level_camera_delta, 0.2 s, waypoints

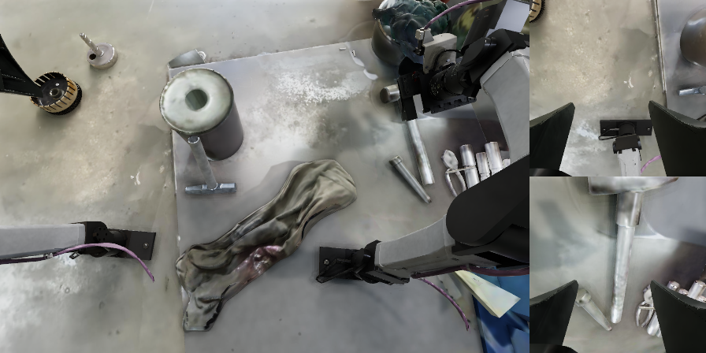R 378 516 291, 12 93 35, 96 -21 20, 85. L -459 326 241, 3 90 44, 100 0 -6, 87. Camera 630, -3 97 23, 100 3 0

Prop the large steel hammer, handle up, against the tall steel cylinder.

R542547457478512521501 L500500500
